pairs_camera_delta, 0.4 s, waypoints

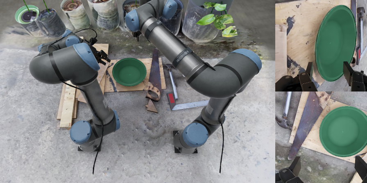R 42 -315 960, -1 46 89, -92 34 -19, 88. L -220 -210 1165, 71 44 54, 67 -23 -70, 54. Camera 1071, 1 -46 -89

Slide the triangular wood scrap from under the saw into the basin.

R: position x=+0 y=+0 z=+0 | L: position x=-3 y=-3 z=-4 rotation rx=+0.6 ry=+0.0 rz=+0.0 grip=+6
